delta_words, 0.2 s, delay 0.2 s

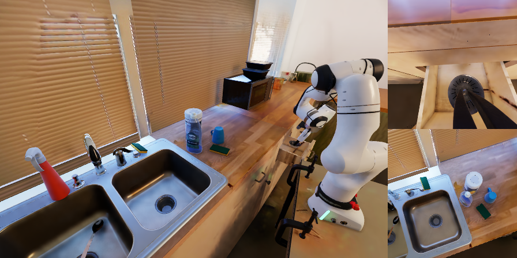R 745 707 1004, -24 94 23, 70 1 71, 12. Camera 855, 0 49 87, 100 1 0

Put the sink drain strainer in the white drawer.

R right 10 down 72 away 2 tipnear 1 tipright 1 close 12
